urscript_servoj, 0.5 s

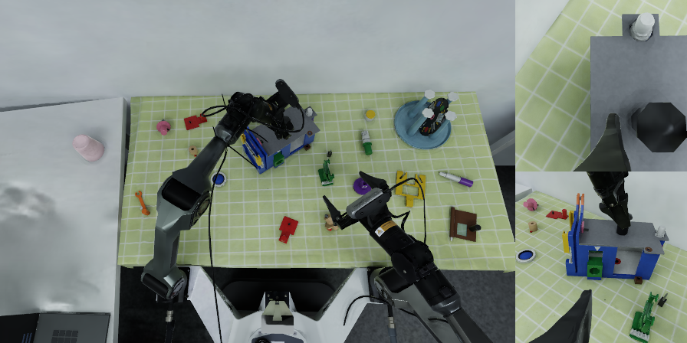R joints 28 35 -21 15 12 -21, 215 -173 236, 80 46 -40, 53 -85 8, 100. L joints -31 125 -117 -15 59 30, 446 -30 158, 26 -43 -87, -85 -53 0, 60. Camera -4 -1 999, 33 5 -94, 0 -100 -6
servoj([0.4917, 0.6193, -0.3668, 0.2661, 0.2155, -0.3726]) # right
rq_move(0) # right
servoj([-0.5426, 2.1736, -2.0489, -0.2614, 1.0231, 0.5246]) # left
rq_move(103) # left

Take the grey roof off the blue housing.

servoj([-0.5438, 2.1811, -2.0463, -0.2615, 1.0003, 0.5174]) # left
